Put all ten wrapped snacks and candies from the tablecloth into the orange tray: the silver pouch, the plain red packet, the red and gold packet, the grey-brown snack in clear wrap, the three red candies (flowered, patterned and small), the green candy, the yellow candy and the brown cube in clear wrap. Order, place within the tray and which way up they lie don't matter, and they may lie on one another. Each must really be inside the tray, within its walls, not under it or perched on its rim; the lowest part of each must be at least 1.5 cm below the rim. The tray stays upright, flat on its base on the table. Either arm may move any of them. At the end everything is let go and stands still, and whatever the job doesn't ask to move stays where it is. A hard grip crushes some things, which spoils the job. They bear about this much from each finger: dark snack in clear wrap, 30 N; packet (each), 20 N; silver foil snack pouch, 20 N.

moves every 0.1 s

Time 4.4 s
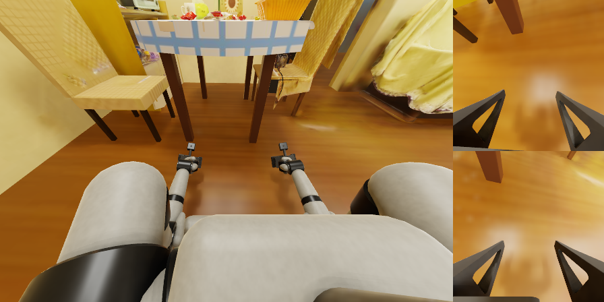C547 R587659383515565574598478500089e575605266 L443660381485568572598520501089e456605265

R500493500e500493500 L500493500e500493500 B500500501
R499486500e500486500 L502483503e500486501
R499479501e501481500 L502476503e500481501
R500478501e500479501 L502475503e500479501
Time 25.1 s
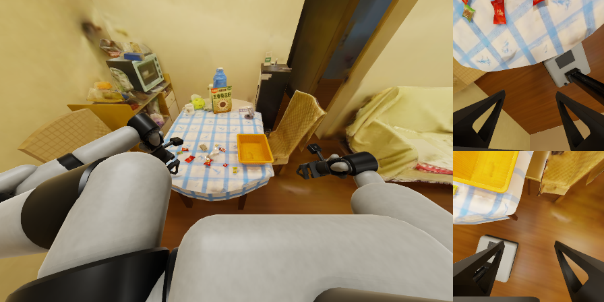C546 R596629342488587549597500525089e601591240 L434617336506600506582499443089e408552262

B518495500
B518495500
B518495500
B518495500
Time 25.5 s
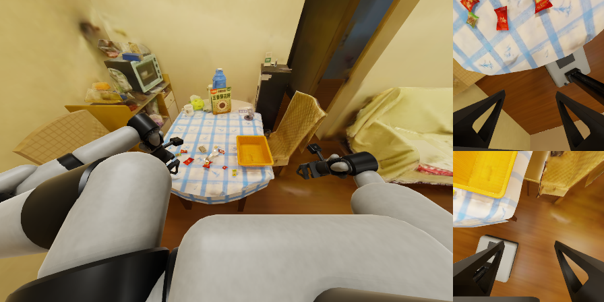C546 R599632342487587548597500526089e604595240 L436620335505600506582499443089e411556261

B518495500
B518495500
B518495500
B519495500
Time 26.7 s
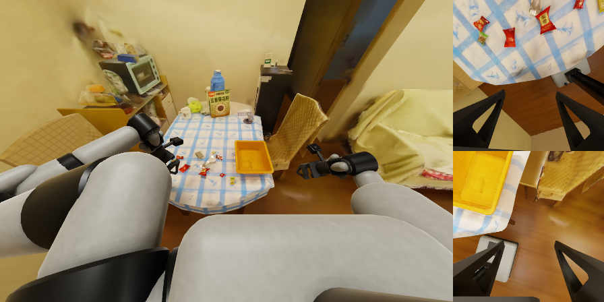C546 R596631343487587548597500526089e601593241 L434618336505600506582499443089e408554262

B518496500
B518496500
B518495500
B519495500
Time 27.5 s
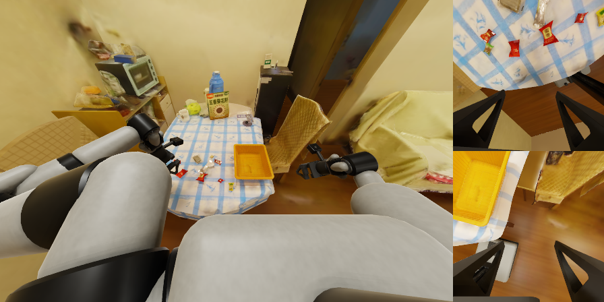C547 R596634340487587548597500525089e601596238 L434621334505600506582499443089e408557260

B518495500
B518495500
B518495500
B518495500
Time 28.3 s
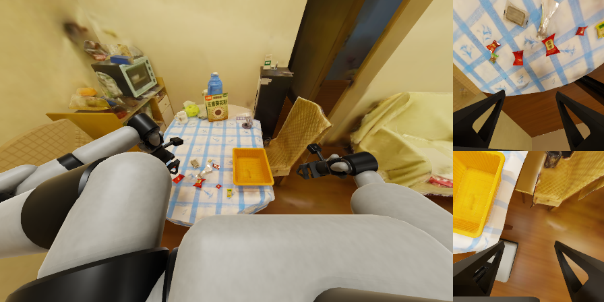C547 R598632342487587549597500525089e603595240 L436620336505600506582499443089e410555262

B519496500
B518495500
B518495500
B518495500
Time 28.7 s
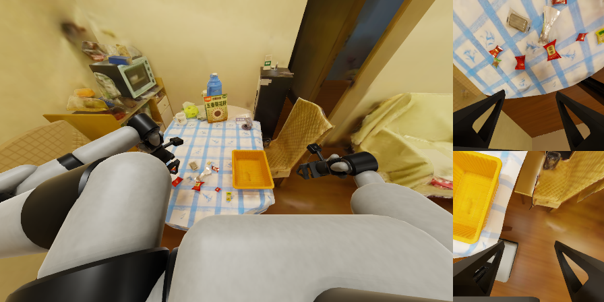C545 R595629344487587548597500525089e600591242 L433616338505600506582499443089e407552264

B518495500
B518495500
B518495500
B518495500
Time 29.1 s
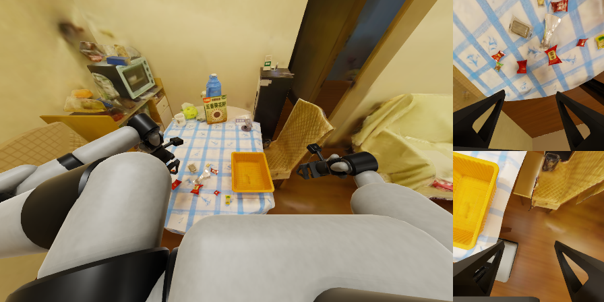C546 R597630341487587548597500526089e603592239 L435618334505600506583499444089e410553260

B518495500
B519495500
B519495500
B519495500
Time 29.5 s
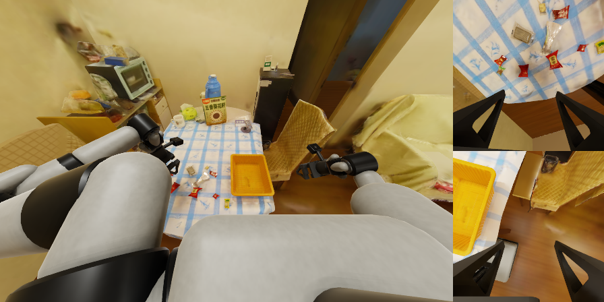C547 R598633341487587548597500526089e603595239 L436621335505600506582499443089e410556260

B518495500
B518495500
B518496500
B518496500
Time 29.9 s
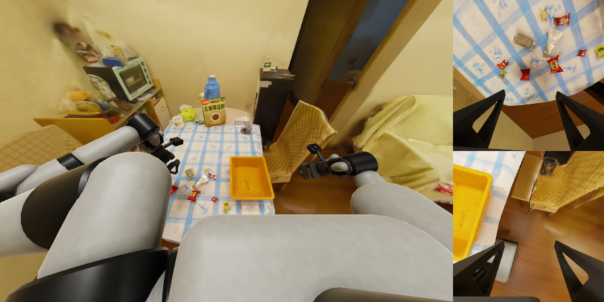C546 R599632344487587548597500526089e605594242 L437619337505600506583499444089e412555263

B518495500
B518495500
B518495500
B518495500
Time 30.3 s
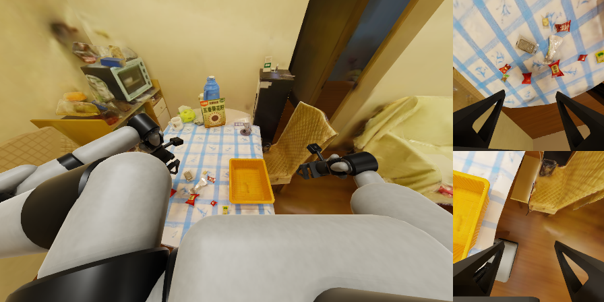C546 R601632344487587548597500526089e606594242 L439620337505600506583499444089e413555263

B519495500
B514496500
B509498500
hold
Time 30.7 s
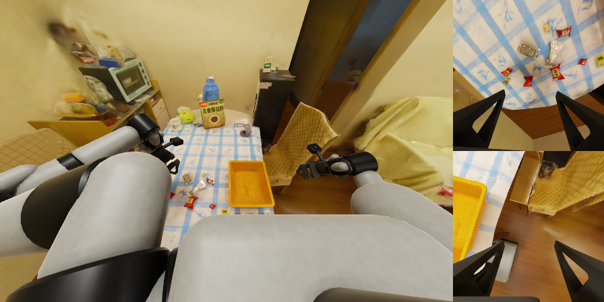C545 R598631344487587548597500525089e603593242 L436619338505600506582499443089e410554264

hold
hold
hold
L501502501500500500485
L502505503500500500485
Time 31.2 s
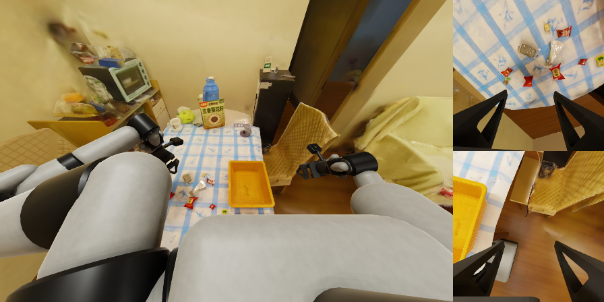C545 R598631344487587548597500525089e603593242 L436619338505600506582499443077e410554265

L504508505500507500494
L505509507501513500500
L503508507500520501500e500467506
L501509509500526502500e502471506
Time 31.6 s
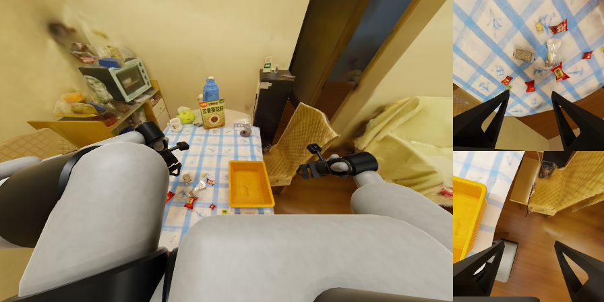C545 R598631344487587548597500525089e603593242 L439626340507600503567498425074e411548267

L501507512500531502500
L501509515501534502500
L505517510499538501500
L508521509499541501500
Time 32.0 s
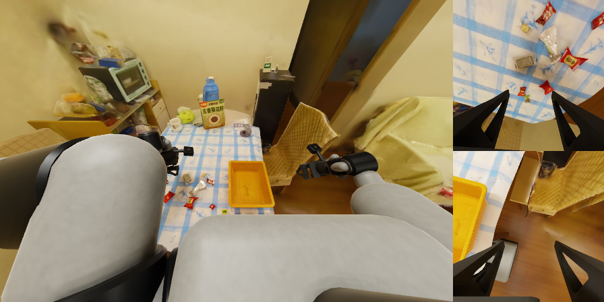C545 R598631344487587548597500525089e603593242 L439631346505600502519501402074e412545268

L509523509499542502500
L510523509499542502500
L510526506498541501500
L510525507499540501500
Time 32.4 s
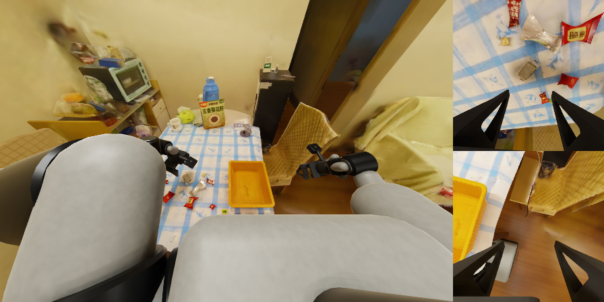C545 R598631344487587548597500525089e603593242 L442640350502600500458501409074e414552271

L509522508500537501500
L509518509501534500500
L508516508501529500500
L508513510501524500500
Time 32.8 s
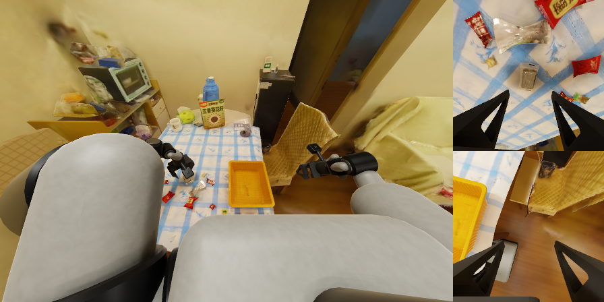C545 R598631344487587548597500525089e603593242 L443649351500600498424499436074e418560276

L508509510502513499500
L508508508502504499500
L504507505
L503506502
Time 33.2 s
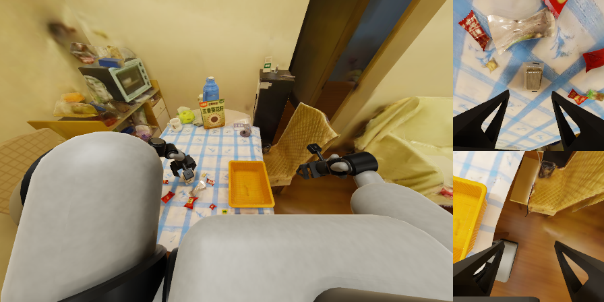C545 R598631344487587548597500525089e603593242 L444652354500600500416500445074e422563279

L502503502
L503501501
L502501500
L503501500
L503501500
L502501500
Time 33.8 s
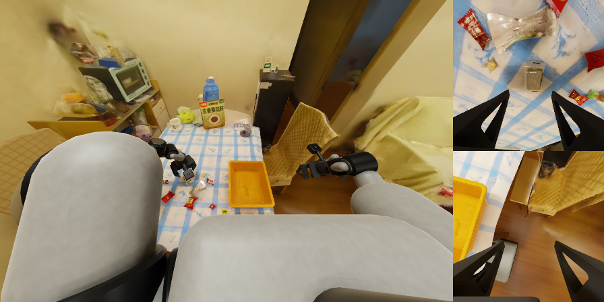C545 R598631344487587548597500525089e603593242 L444653354500600500416500445074e422564280

L502500501
hold
hold
hold
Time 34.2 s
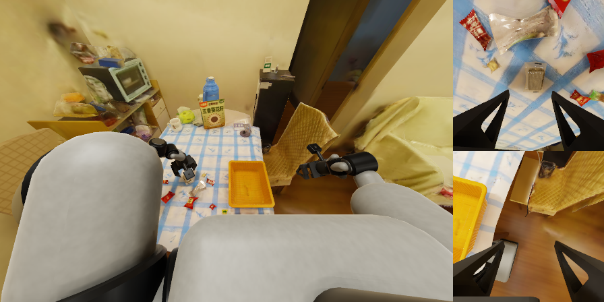C545 R598631344487587548597500525089e603593242 L445653354500600500416501445074e422564280

hold
L499501497
L499502494499499500500
L498503492
L496503492
L498502494
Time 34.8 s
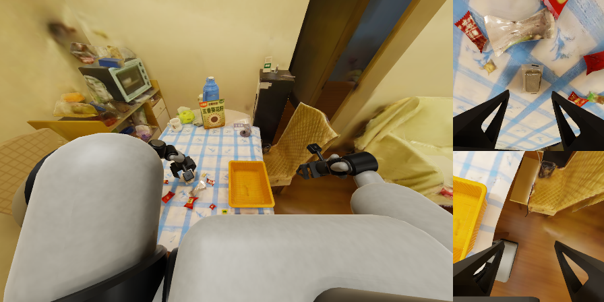C545 R598631344487587548597500525089e603593242 L444654353500600500417500445074e421564279

L499504496
L500506497
L500506497
L500506498
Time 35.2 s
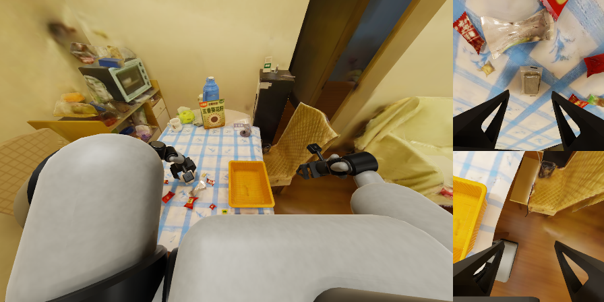C545 R598631344487587548597500525089e603593242 L444655352500600500417500445074e422565278

L501507499
L501507499
L501507499
L501507498
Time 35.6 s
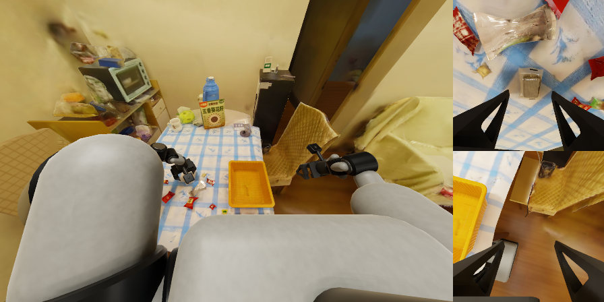C545 R598631344487587548597500525089e603593242 L444657352500600500417500444074e422566279

L502506498
L502506498
L501507499
L501506499
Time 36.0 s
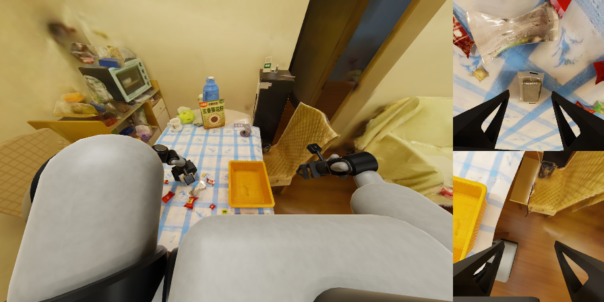C545 R598631344487587548597500525089e603593242 L444660351500600500417500444074e423568279

L501506499
L501506500
L500505500
L501504499
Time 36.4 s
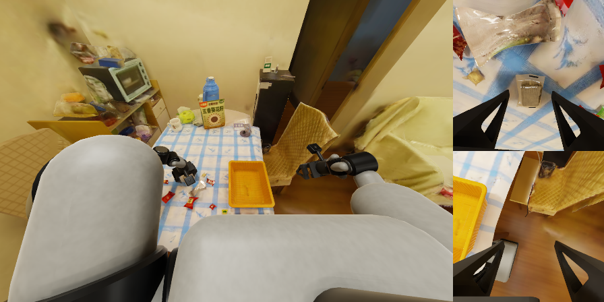C545 R598631344487587548597500525089e603593242 L444663351500600499417500444074e424569279

L501503500
L500503500
L500503500
L501503500
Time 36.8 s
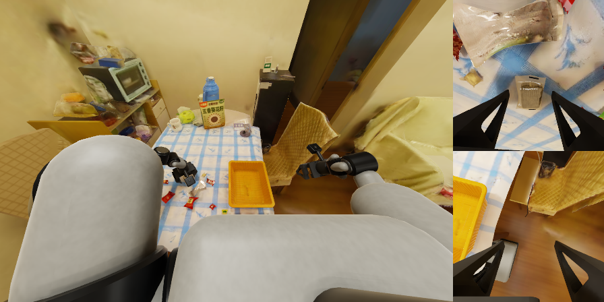C545 R598631344487587548597500525089e603593242 L444664352500600500417500444074e425570280

L501504499
L501504499
L501504499
L501503500
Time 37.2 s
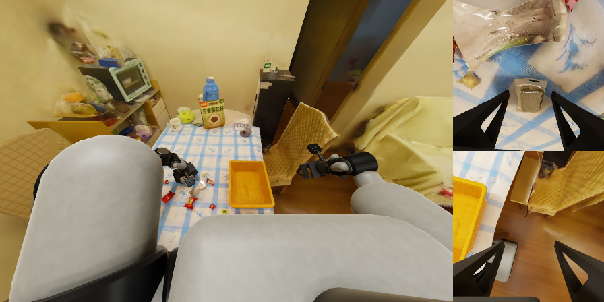C545 R598631344487587548597500525089e603593242 L444666351500600500417500444074e426571280

L500503500
L500504500
L500500500
hold
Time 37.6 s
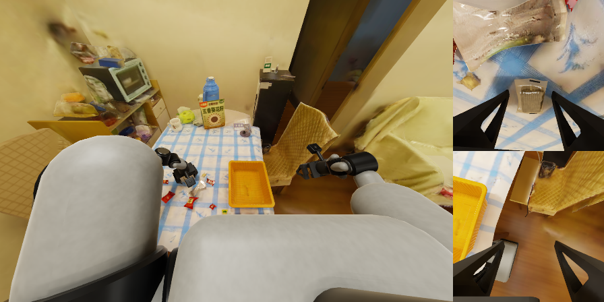C545 R598631344487587548597500525089e603593242 L444666351501600499416500445075e426571280

L500499500
L500498500
L499498499
L499498499
L498499499
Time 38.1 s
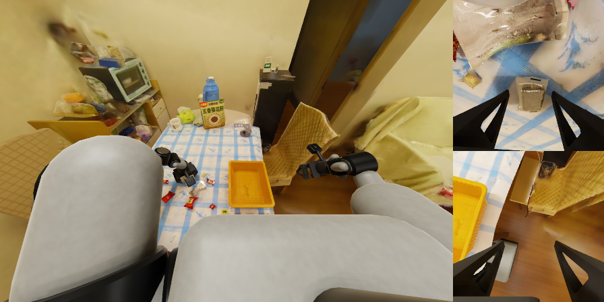C545 R598631344487587548597500525089e603593242 L444665352501600500417500445075e426571280

L498499499
L498499498
L498499499500500500495
L500499499500501500495
L500499499499501500495
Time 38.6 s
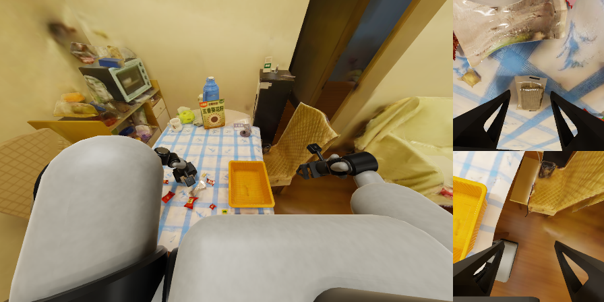C545 R598631344487587548597500525089e603593242 L444665352501600500417500445070e426571280

L500500499500500500495
L501499499500500500495
L500499499500500500495
L500499501500500500495
